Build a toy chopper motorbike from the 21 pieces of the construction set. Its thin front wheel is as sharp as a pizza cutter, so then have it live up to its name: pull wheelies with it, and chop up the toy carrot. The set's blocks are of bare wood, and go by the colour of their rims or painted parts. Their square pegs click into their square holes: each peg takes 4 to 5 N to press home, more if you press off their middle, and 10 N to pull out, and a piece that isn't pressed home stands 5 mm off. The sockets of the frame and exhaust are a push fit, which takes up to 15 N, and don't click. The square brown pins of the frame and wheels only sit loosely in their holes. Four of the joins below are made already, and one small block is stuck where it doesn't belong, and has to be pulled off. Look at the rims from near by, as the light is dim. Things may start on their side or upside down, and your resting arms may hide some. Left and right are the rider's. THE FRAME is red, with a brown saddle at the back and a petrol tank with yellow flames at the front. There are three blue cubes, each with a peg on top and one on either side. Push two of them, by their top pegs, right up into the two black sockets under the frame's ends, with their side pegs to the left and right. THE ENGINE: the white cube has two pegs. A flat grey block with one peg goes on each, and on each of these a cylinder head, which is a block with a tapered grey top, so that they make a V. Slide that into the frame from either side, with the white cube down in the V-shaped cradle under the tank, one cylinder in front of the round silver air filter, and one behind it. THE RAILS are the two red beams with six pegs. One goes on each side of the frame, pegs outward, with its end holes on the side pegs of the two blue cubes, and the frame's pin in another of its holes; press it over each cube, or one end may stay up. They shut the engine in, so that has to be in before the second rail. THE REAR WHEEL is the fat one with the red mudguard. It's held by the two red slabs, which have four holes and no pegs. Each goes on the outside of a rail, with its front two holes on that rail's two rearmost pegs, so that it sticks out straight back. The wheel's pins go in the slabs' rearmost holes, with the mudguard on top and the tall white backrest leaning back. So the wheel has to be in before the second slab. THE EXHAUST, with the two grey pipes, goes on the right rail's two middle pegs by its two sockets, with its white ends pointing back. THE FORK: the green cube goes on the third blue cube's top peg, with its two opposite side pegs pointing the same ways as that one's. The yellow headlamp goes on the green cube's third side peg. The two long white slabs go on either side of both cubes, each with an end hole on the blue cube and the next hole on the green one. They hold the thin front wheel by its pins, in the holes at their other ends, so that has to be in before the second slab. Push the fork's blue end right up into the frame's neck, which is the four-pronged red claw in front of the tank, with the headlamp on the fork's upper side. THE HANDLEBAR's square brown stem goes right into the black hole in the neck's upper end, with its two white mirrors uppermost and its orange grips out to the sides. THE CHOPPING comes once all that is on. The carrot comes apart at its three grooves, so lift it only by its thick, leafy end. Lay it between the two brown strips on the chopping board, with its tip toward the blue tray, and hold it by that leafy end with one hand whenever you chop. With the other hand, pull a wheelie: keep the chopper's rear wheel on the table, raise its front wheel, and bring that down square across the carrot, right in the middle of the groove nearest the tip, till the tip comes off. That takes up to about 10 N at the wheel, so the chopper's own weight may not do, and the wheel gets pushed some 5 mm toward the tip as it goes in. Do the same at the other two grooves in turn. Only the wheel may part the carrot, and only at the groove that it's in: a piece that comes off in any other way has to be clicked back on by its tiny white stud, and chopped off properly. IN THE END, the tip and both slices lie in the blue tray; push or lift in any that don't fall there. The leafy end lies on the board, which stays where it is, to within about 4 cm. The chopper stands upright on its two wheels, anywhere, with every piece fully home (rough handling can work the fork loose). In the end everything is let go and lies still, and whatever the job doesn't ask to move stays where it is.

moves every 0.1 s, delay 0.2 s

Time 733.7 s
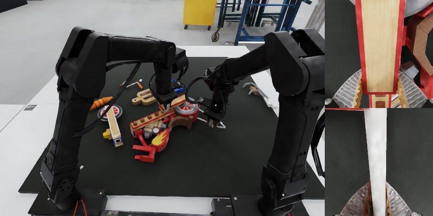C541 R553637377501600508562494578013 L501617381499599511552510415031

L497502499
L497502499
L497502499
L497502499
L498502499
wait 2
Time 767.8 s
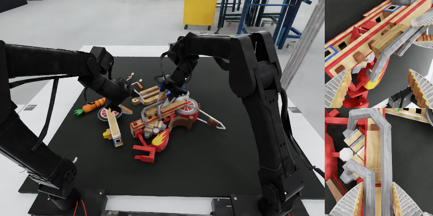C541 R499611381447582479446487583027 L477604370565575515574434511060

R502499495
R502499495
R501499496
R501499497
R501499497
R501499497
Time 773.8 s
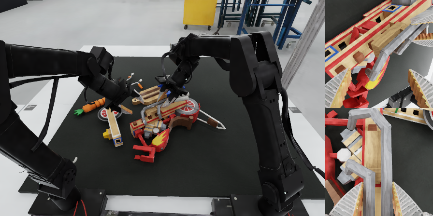C541 R499611382445581479447486584027 L477604370565575515574434511060

R502506497497500498490
R502505497498500498490
R502506498498500498490
R502506498498500498490
R502505498498500498490
R502506498498500498490
R502505498498500498490
R502506498498500498490
R502506498498500498490
R501506498498499498490
R501506498498499498490
R502505498498500498490
R501505498498500498490
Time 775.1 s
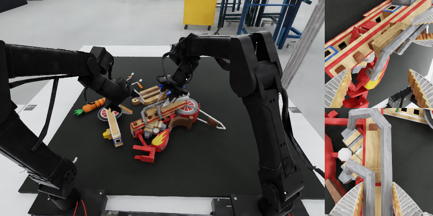C541 R499611382445581479447486584027 L477604370565575515574434511060

R501506498498500498490
R501506498498500498490
R501506498498500498490
R501506498498500498490
R501506498498500498490
R501505498498500498490
R501504498
R500502499
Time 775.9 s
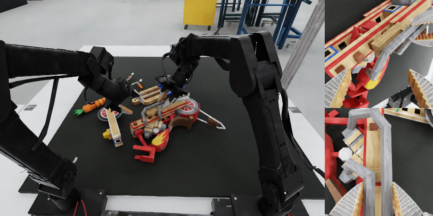C541 R499612382446581478447487584027 L477604370565575515574434511060

hold
hold
R500499499
R500499498501500501490
R500499498
R500499498
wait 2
R499497500
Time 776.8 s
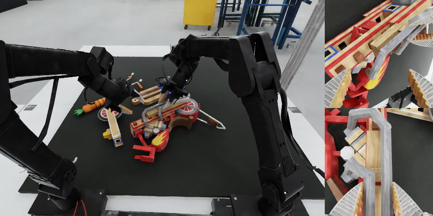C541 R500613381447582477447489584027 L477604370565575515574434511060

R498494502
R498493502
R499493501
R499493501
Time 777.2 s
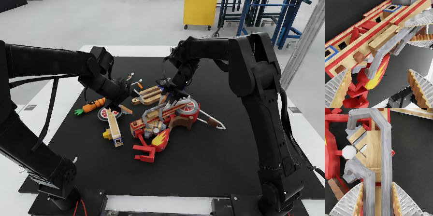C541 R500614381447582476447490584027 L477604370565575515574434511060

R499493501
R499493501
R499493501
R499493501
R499493501
R499493501
R499494500
R499496500
hold
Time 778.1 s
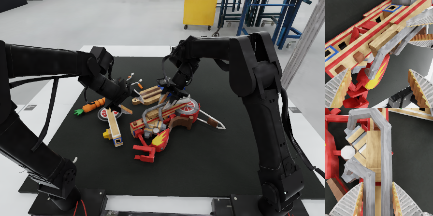C541 R500613381446581478447488584027 L477604370565575515574434511060

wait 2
R499501499
R498501498
R498500498
R499500498
R499500498
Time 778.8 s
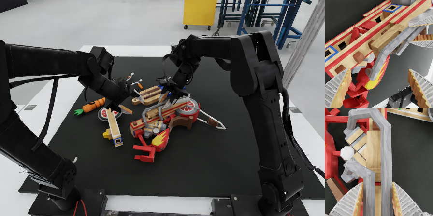C541 R500613381446581478447487584027 L477604370565575515574434511060

R498500498
R498499498
R498499499
R498499499
R498499499
R498499498
R498499498
R499499499
hold
R499499499
R499499498
R499499498
R499499499
R499499499
R498499499
R498499499
R498499499
R499499499
R499499499
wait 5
R499499499
R498499498
R498499499
hold
hold
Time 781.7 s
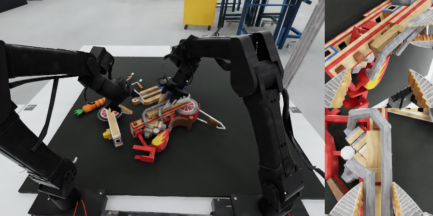C541 R500612381446581478447487584027 L477604370565575515574434511060

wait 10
R500503500
R500505500499500499490
R501507499
R501509499497500499490
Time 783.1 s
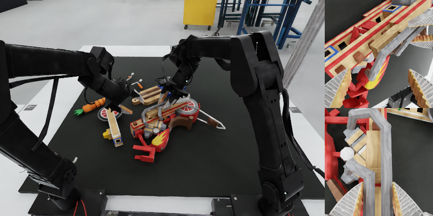C541 R499612381446581479447487584027 L477604370565575515574434511060

R501512499497500498490
R501514498496500498490
R501516498495500498490
R501518498495500497490
R503521498495500496490
R504524497494500495490
R505525497494500495490
R506528497494500494490
R507530496494500493490
R508531496494500492490
R509532496494500492490
R510533496494500491490
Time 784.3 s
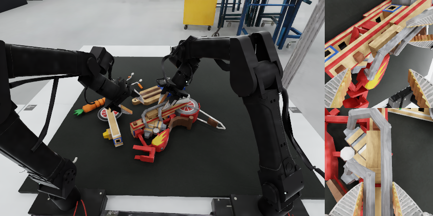C541 R499614381446581478447488584027 L477604370565575515574434511060

R510532496494500491490
R512535496494500490490
R513537495494500489490
R514539495494500488490
R516541494493500487490
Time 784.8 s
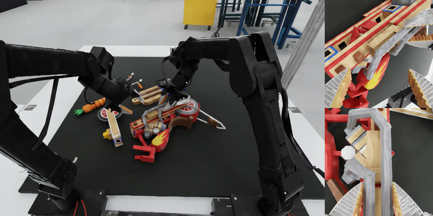C541 R500614381447582477447489584027 L477604370565575515574434511060

R517543493493500486490
R518544493492500486490
R519547492492499485490
R521549491492499484490
R522550491492499483490
R523553491491499482490
R525554490491499481490
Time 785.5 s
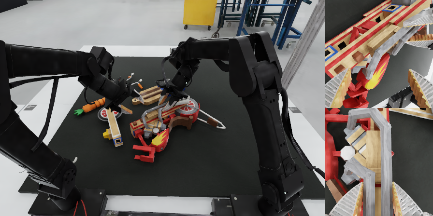C541 R499615381447582478447489584027 L477604370565575515574434511060

R525555490491499481490
R527555489491499480490
R529554488491499479490
R529555487491499479490
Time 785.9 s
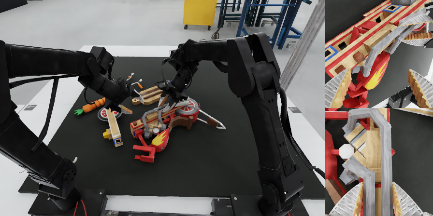C541 R499617381447582477447490584027 L477604370565575515574434511060

R531558486491499478490
R500500500500500500490
hold
R501502500
R502503500
R502503500500500499516 L485506509494496508500
R502503500500500499516 L471512518488493516500
R502500500500500499514 L451520530480491526496
R502497500 L437528532473491533500
R502490499 L430533526467494537500
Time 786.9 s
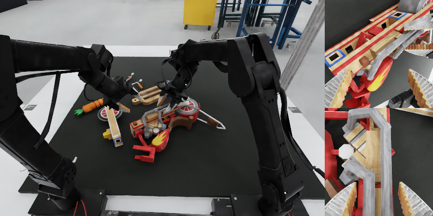C541 R499617381447582477447489584042 L472605378557581514579441520059

R501483498 L427533517464498538500
R500479496502500496500 L435528505465501533500
R498477494503500494500 L442522496467503528500
R496483492506501489500 L460513484474504520500
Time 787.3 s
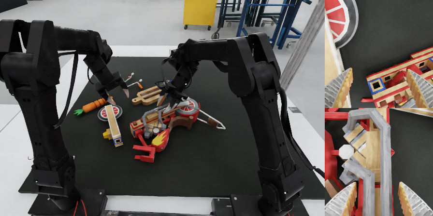C541 R499615381447582478447489584042 L454614395529596495589476539057

R497490492508502484500 L475506478481504513500
R498497493509503480500 L485502475486504508500
R499500495511504479500 L490501480489504506500
R501501498512505478464 L492501485491503505500
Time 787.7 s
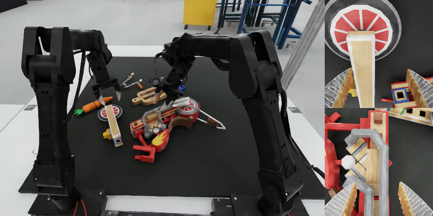C541 R494611377454587482445488583042 L446617395516597480591493541057

R502500499513506478464 L492501487492503504500
R502499501514506478477 L493501489493503504500
R502498501514506477500 L493502489493503504500
R504499502514506478500 L493502489493503504500
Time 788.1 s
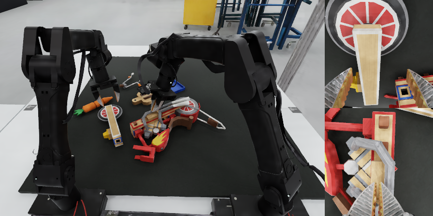C541 R490612374470595491444490582000 L446617394515596479591494540057

R505502503513506478500 L493502489493503503500
R509508504510506480500 L494502489493502503500
R511511506507505482500 L494502489493502503500
R513515507504505485500 L494502489493502504500
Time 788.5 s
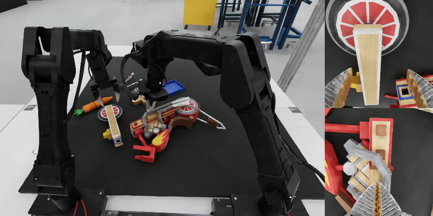C541 R487608372481598503444487582000 L446617393515596479591494540057

R513518508502504487500 L494502489493502504500
R512517507501503489500 L494502489493502504500
R510515506501502491500 L494502490493502503500
R509514506500501492500 L494502489493502503500
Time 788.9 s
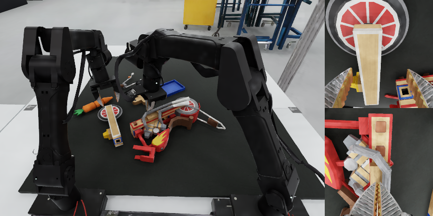C541 R488608372488599508446487583000 L446617393515596479592494540057

R508514506500501492500 L494503491494502503500
R508514506500501492500 L495504491494502503500
R508514506500501492500 L495504491494502503500
R508515506500501492500 L495504491494502502500
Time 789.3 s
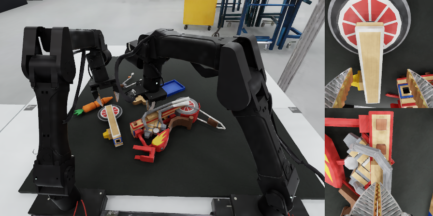C541 R488608372489599508446487583000 L445617393514596478592496540057

R508515506500501492500 L495504492494502502500
R508515506500501492500 L496504492494502502500
R508515506500501492500 L496504492494502502500
R508515506501501492500 L496504492494502502500
R507513505500501493500 L496504492494502502500
R506507503500500495500 L496504493495501502500
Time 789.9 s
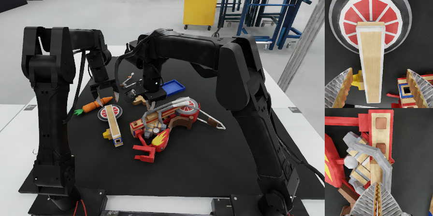C541 R488610372491599508446489584000 L445617393514596477592496539057

R504503502 L496504492495501502500
R503502502 L496504493495501502500
R503503502 L496504493495501502500
R503504502 L496504493495501502500
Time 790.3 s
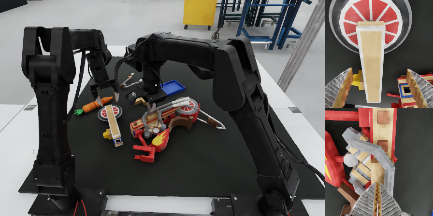C541 R489610373494600508446490584000 L445617393514596477592496539057

R503504502 L496504492495501502500
R503504502 L496504492495501502500
R503504502 L496504493495501502500
R503504502 L496504493495501502500
R503504502 L496504493495501502500
R503504502 L497504494495501502500
R503504502 L497504494495501502500
R503504502 L497503494496501502500
R503503502 L497503495496501502500
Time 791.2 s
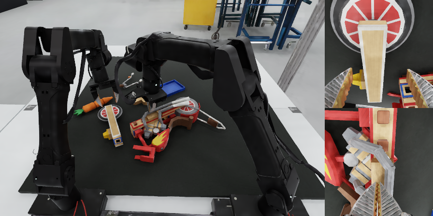C541 R489611373494600508446490584000 L445617392513596476592497539057

R502502501 L497502495496501501500
R502502501 L497502495496501501500
R502502501 L497502495496501501500
R502502501 L497503495496501501500
R502503501 L497503495496501501500
R502502501 L497502495497501501500
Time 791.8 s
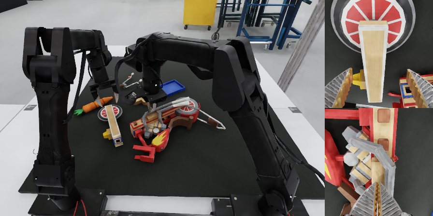C541 R489611373494600508446491584000 L445617392513596475592497539057

R502502501 L497501496
R502502501 L497501496
R501502501 L497501496
R501506501 L498508495
R501509502 L498515493497501502500
R502512502500500499500 L498523491497501502500
R501515503 L499527492
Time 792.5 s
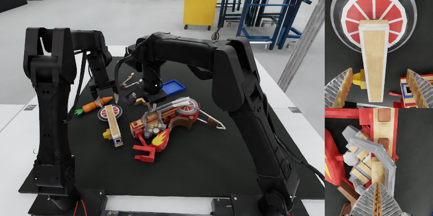C541 R489611373495600508446491584000 L445618391513596474592498539057

R501518503 L500526495
R500517504 L501523498
R500516504 L501520499
R500514505 L502518498
